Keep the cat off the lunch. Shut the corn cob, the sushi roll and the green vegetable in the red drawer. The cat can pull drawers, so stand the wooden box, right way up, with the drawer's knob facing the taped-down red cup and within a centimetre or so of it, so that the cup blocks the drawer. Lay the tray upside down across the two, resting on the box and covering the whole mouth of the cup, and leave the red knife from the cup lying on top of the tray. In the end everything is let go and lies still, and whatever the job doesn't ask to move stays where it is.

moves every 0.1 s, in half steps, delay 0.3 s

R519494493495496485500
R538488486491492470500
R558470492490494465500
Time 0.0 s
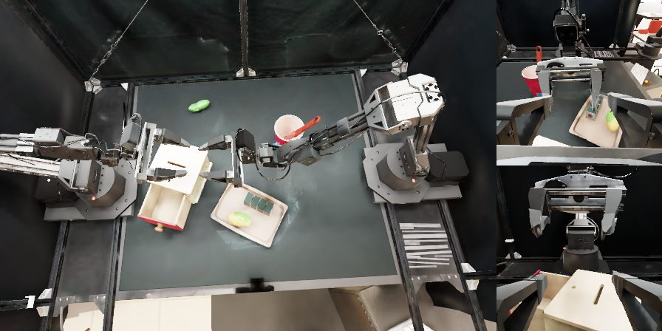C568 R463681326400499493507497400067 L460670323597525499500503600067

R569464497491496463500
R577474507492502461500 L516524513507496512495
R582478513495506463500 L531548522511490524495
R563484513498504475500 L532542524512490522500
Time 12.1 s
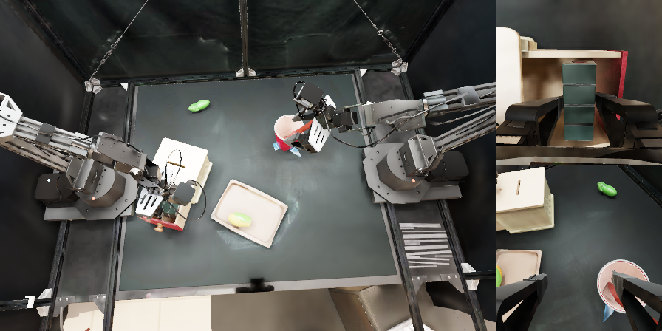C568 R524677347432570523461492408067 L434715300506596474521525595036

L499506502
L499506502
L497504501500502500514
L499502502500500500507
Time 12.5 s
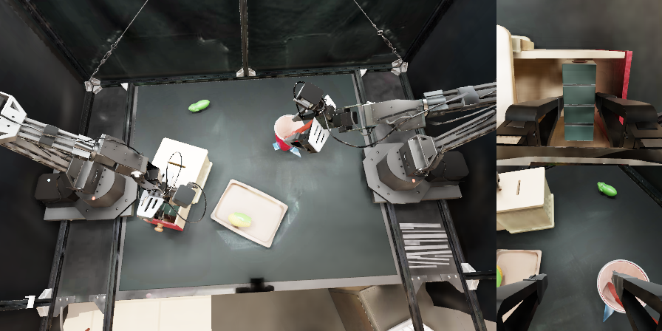C568 R524677347432570523461492408067 L434717300506596473522525594036

hold
hold
L500456507
L500410514
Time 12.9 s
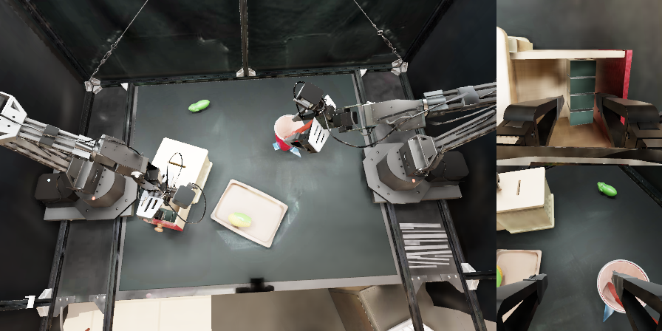C568 R524677347432570523461492408067 L434717299506596473523525594038

L510382533501496498500
L517380547502494497500
L518416567506488499500
L517450576506486499500
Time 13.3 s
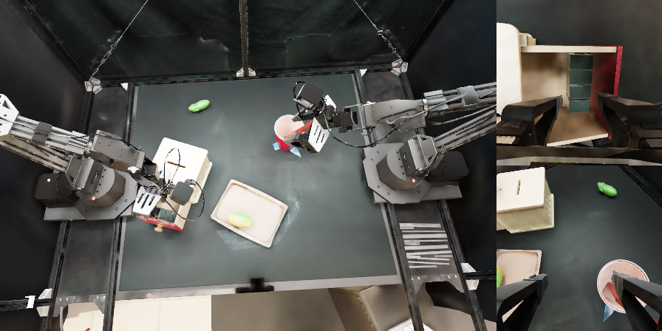C568 R524677347432570523461492408067 L433709301503596474522525594041

L518470583507484500500
L515478558506490499500
L514486559504490501515
L514490566504490501515
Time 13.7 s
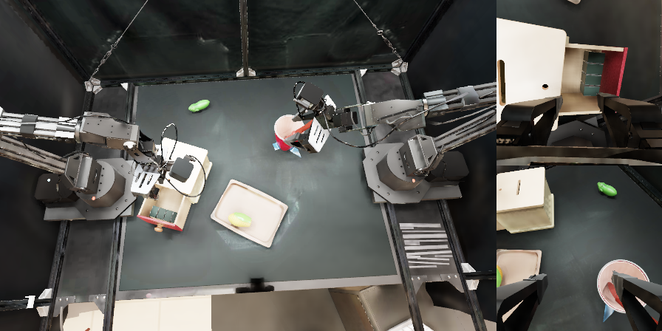C568 R524677347432570523461492408067 L435698312504597476515523596041

L516492585506484502508
L515492562506488499500
L513494561506488499500
L515498569507488500500
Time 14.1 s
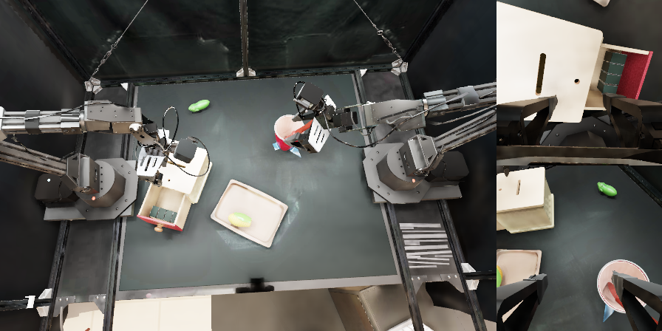C568 R524677347432570523461492408067 L436697323504598479507521598055

L516498585507484500500
L513496564506488499500
L513498564506490499500
L516502570507490500500
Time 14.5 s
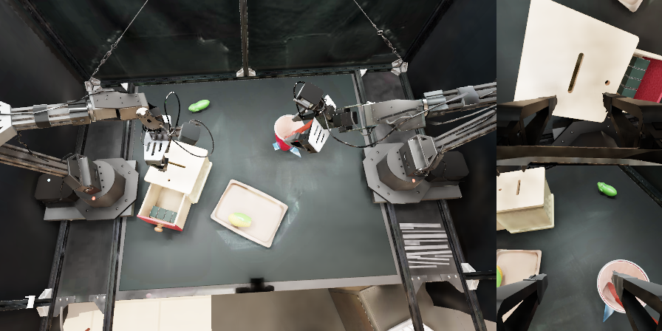C568 R524677347432570523461492408067 L437698335503598482498518598055

L518506586509484501500
L513502564507488500500
L513504564506490499500
L515508572507490500500
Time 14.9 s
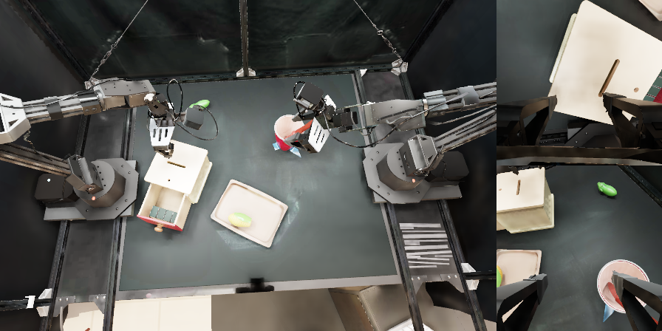C568 R524677347432570523461492408067 L438700346503599484490516598055

L515512584509486501500
L512504563508490498500
L513506561508490498500
L515510572507488500500
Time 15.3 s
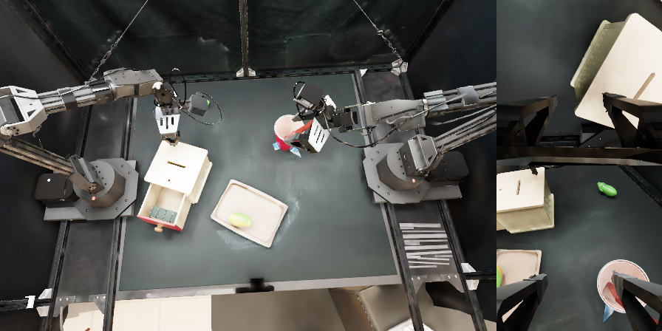C568 R524677347432570523461492408067 L440703357501599487482513597055

L515516584509486501500
L513506564508490498500
L513510564508490498500
L514514571507488500500
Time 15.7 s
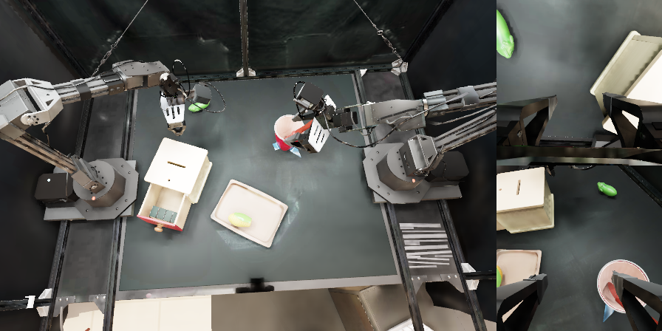C568 R524677347432570523461492408067 L441707368500599490475510596055

L514518578509486501500
L512508563508488498500
L511508553508490498500
L512506548508492498500
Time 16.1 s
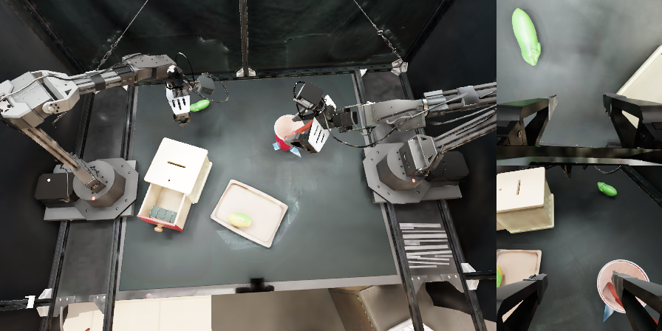C568 R524677347432570523461492408067 L442712379499600492468507595055

L511506545507492497500
L510500540507494497500
L510496535507494497500
L511494531507496497500
